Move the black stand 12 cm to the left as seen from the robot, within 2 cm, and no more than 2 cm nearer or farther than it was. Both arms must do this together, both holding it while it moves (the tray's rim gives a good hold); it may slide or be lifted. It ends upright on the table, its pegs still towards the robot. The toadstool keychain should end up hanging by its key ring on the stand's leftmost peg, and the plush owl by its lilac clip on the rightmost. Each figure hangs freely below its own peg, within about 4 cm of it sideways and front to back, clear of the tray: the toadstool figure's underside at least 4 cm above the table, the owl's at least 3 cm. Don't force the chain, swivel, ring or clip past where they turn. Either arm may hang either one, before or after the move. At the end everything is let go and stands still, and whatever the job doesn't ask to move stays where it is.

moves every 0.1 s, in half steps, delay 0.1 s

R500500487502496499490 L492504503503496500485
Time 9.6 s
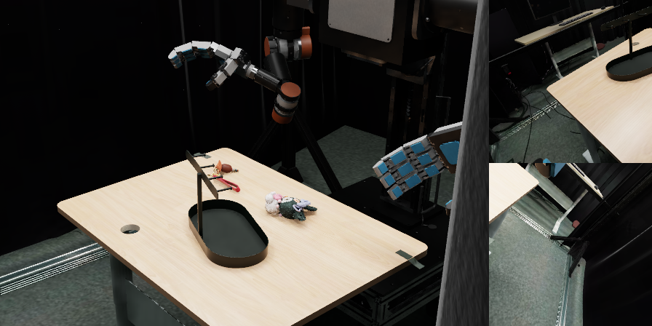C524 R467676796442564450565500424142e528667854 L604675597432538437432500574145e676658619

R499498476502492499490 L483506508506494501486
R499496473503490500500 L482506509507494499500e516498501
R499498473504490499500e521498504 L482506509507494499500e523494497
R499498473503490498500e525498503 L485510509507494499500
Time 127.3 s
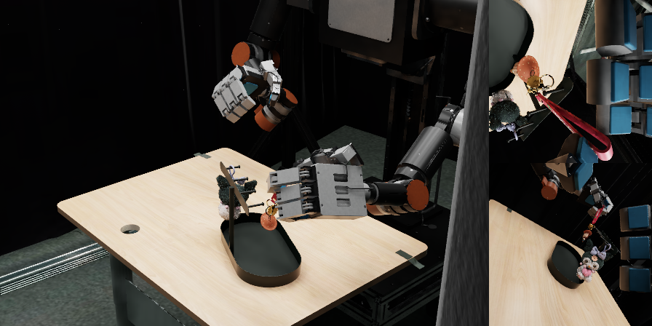C524 R514665713538547420590499543046e503667829 L523659581439551560436513424000e625650636

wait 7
L498498504
L495496506
L492498509
L491498507
L490498503
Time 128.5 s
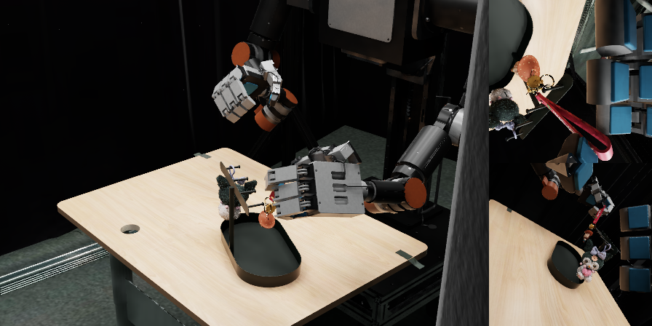C524 R514665713538547420590499543046e503667829 L521659582439551560436513424000e624650637

L489500499
L488500497
L489498496
L493498498
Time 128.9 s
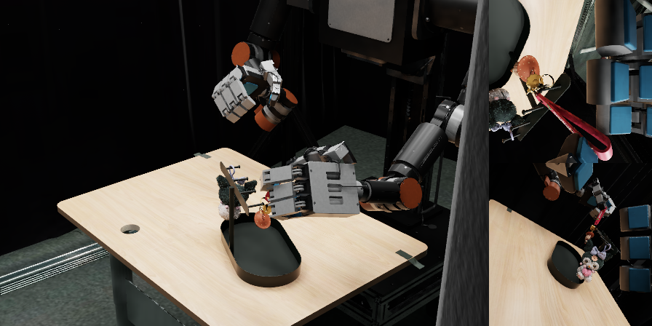C524 R514665713538547420590499543046e503667829 L519659582439551560436513424000e622647636

L493500498
L492500496
L494498495
L495498496
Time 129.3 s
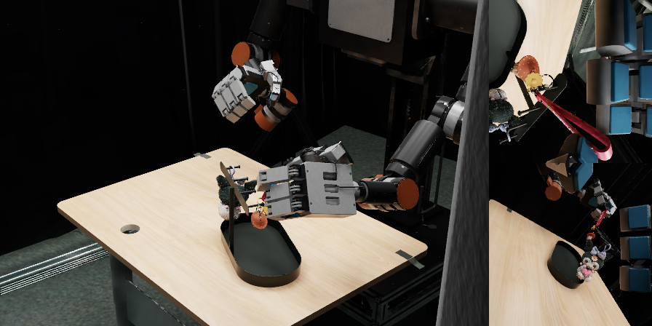C524 R514665713538547420590499543046e503667829 L517659581439551560436513424000e620644634

L495498496
L495500496
L495500496
L495498496
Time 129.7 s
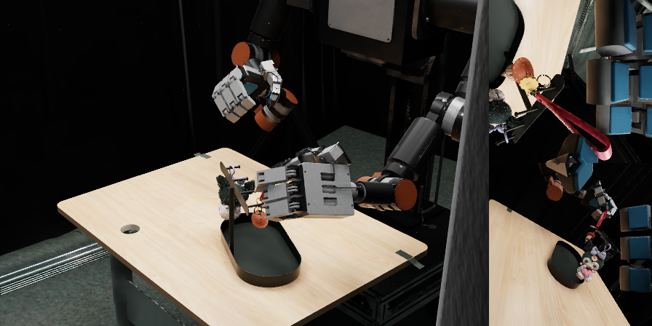C524 R514665713538547420590499543046e503667829 L516659580439551560436513424000e618641632

L496498498
L494498499
L494500499
L496498498
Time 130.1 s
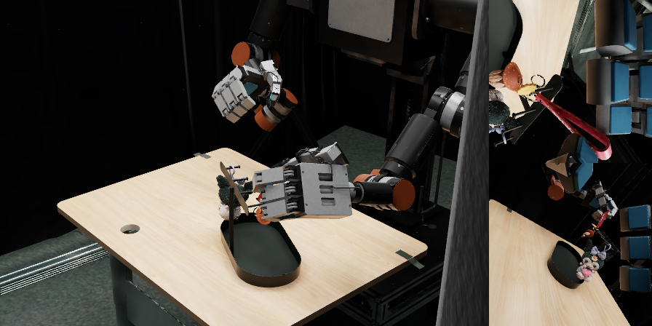C524 R514665713538547420590499543046e503667829 L515659580439551560436513424000e616637630

hold
L496500498
L495500496
L495498496
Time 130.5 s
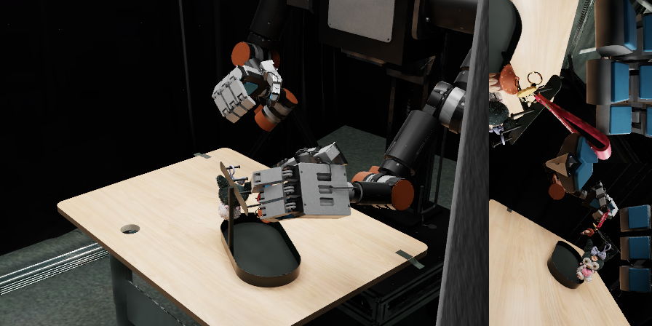C524 R514665713538547420590499543046e503667829 L515659580439551560436513424000e615634628

L495500496
L495500496
L498500497
hold
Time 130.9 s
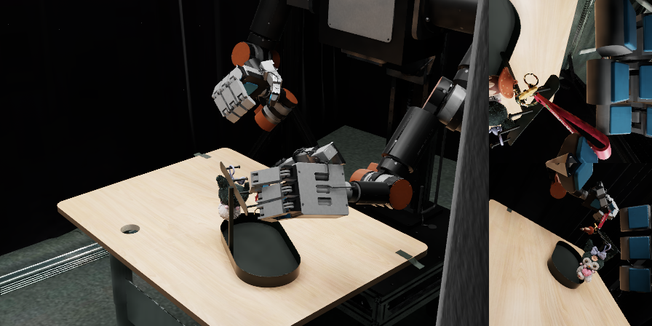C524 R514665713538547420590499543046e503667829 L514659580439551560436513424000e613631626

hold
hold
hold
hold
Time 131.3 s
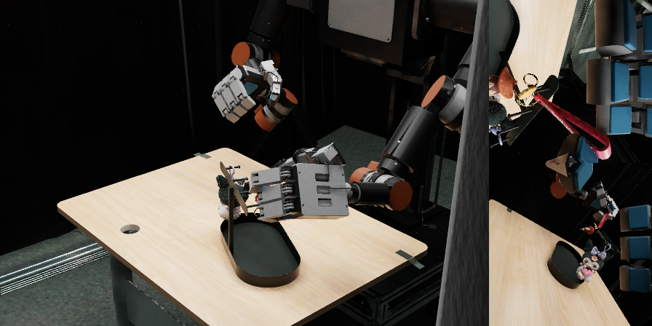C524 R514665713538547420590499543046e503667829 L514659579439551560436513424000e613630625

hold
Le499504506
Le499504508
hold
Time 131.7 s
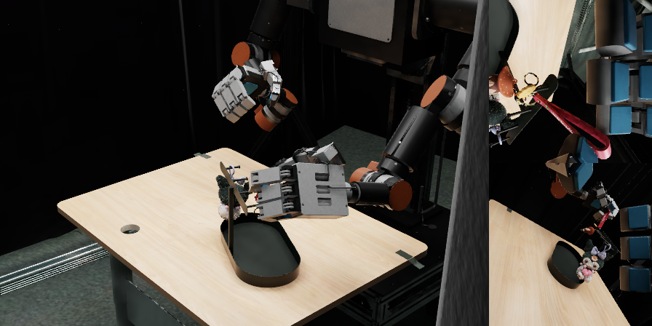C524 R514665713538547420590499543046e503667829 L514658579439551560436513424000e613630625

hold
hold
hold
hold
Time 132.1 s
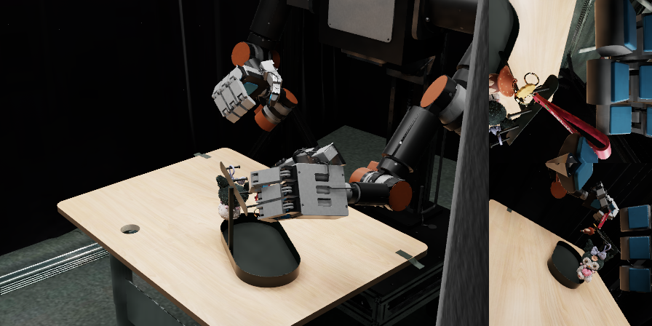C524 R514665713538547420590499543046e503667829 L514659579439551560436513424000e613630625

hold
hold
hold
L500500500
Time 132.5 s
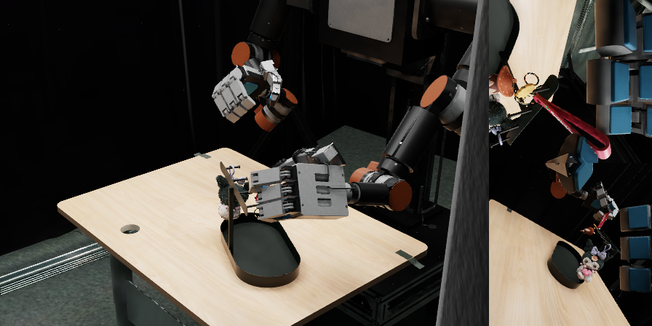C524 R514665713538547420590499543046e503667829 L514659579439551560436513424000e613630625

L503500500
L506500501
L504500502
L504500502
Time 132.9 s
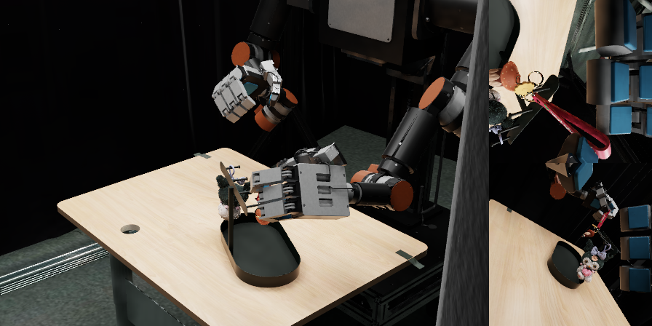C524 R514665713538547420590499543046e503667829 L514659579438551561436513424000e613632627

L504500499
L504500499
hold
L503500500
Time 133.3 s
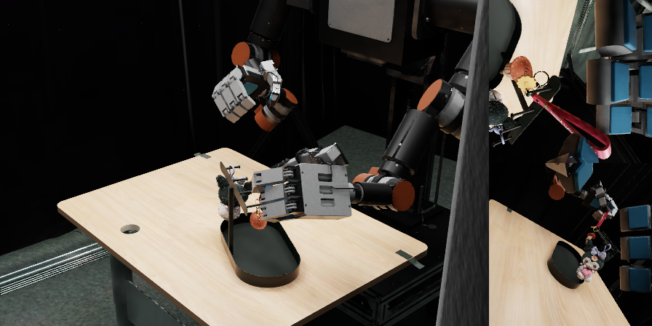C524 R514665713538547420590499543046e503667829 L515659579439551560436513424000e613634629

L504498499
L504500499
hold
hold
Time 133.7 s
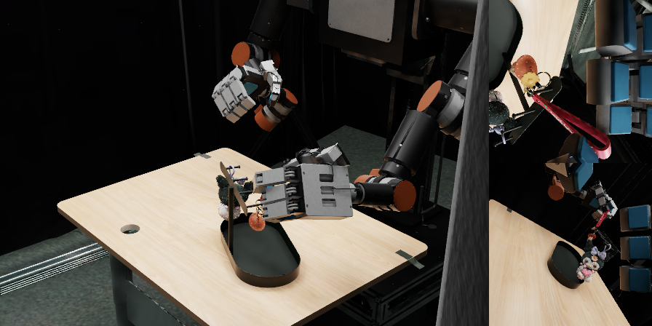C524 R514665713538547420590499543046e503667829 L516659579439551560436513424000e613635630

hold
hold
hold
hold
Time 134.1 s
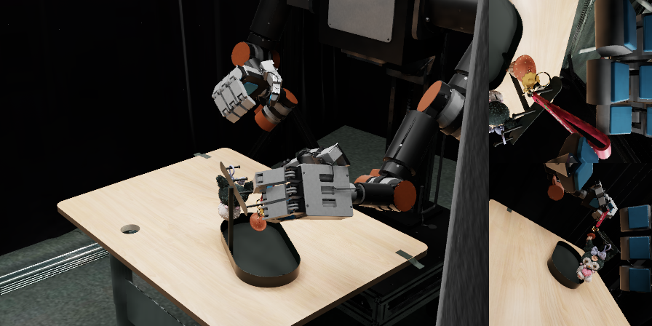C524 R514665713538547420590499543046e503667829 L516659579439551560436513424000e613635630

hold
hold
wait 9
L499500498
L498500497
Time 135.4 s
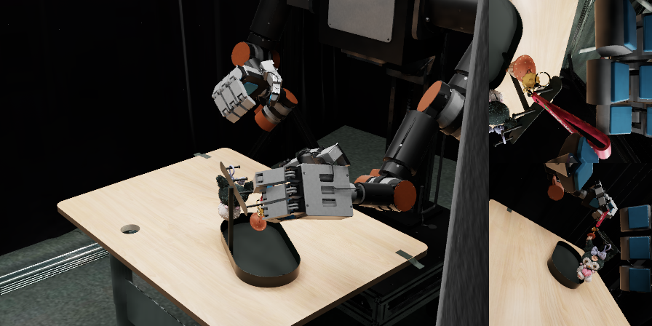C524 R514665713538547420590499543046e503667829 L516659579439551560436513424000e613635630

L499498496
L498498497
L496500498500498500500
L496500495500496500500
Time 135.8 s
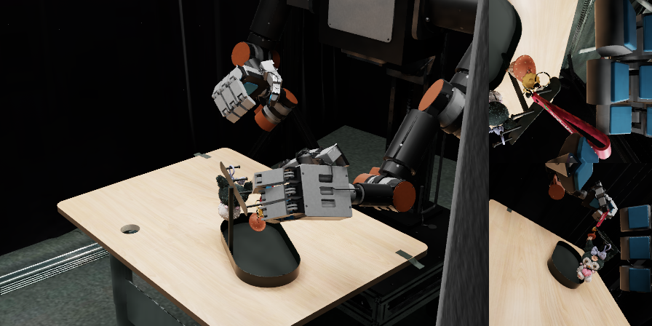C524 R514665713538547420590499543046e503667829 L515659579438551560436513424000e613633628

L496502498
L496500498500496500500
L496500498
L494502502500498500500e499494496
